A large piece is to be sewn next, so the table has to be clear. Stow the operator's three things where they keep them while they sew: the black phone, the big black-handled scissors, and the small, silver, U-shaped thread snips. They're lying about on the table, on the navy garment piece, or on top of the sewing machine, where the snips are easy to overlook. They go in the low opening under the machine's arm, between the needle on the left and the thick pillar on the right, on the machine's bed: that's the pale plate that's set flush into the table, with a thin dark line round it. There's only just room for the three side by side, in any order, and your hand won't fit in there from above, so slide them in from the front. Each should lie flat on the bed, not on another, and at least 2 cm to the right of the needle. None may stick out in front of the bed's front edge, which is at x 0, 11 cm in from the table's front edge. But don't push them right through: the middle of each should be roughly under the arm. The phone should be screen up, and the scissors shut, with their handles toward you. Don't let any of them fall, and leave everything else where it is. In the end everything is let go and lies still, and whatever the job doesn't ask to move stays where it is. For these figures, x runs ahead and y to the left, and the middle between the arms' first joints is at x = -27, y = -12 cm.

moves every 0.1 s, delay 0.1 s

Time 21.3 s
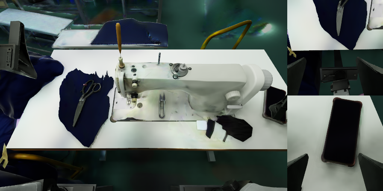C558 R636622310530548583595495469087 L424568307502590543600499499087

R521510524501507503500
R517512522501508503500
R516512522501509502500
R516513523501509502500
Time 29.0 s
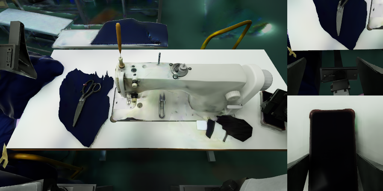C558 R638635315535557574591500458078 L424568307502591542600499499087

R488462479501493495490
R484462472499493496490
R492464483502493493490
R493465482501493494490
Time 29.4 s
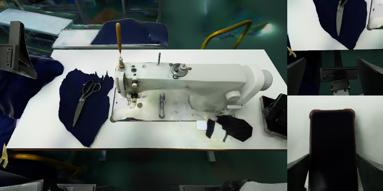C558 R632630306530562573592500462078 L424568307502591542600499499087

R490469476498494496490
R490469474497495497490
R492465475497494495490
R490465473495494496490
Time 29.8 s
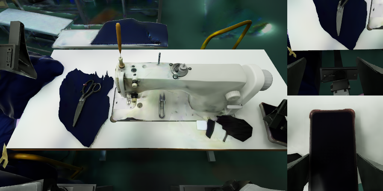C558 R625628295523571566593503464078 L424568307502591542600499499087

R495464479496494494490
R496460486498494491490
R493460487497494490490
R486463483495495491490
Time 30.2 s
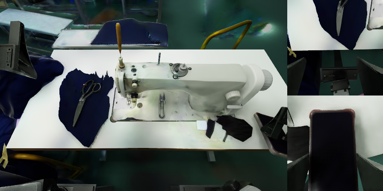C558 R616625286515579559595506468078 L424568307502591542600499499087

R482466488496495491490
R479469494498496490490
R472473498499495491490
R479481499499497494490
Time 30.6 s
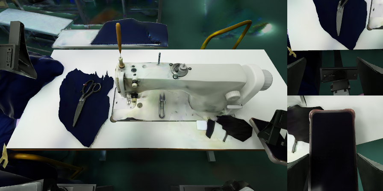C558 R608619281515582555596501472078 L424568307502591542600499499087

R475489498499499497490
R469493499499499498490
R460491499500499498490
R473490500
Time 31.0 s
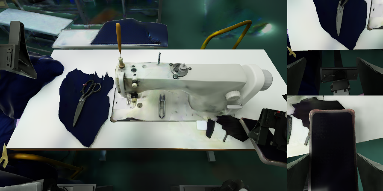C558 R597617281513584553598498478078 L424568307502591542600499499087

R474491500501502498490
R468494501500501499490
R460494501
R461494502503502499490
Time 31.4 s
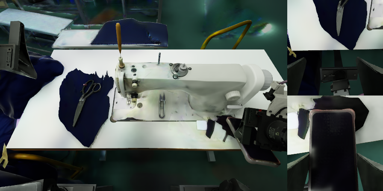C558 R583616282510584553599498485078 L424568307502591542600499499087

R462494503503504499490
R471495502502505499490
R472496502503506499490
R471497503504506499490
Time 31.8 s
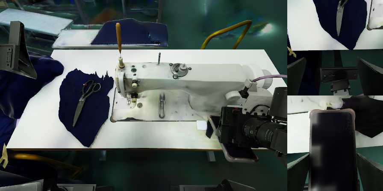C558 R570616284507584553599498490078 L424568307502591542600499499087

R478496503504507499490
R478495506506508499490
R474496509508507498490
R477496508507506499490
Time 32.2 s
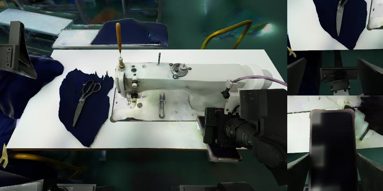C558 R558617285506583555600497494078 L424568307502591542600499499087

R478498509508507499490
R475499512510507499490
R473500512510505499490
R475505513514506499490
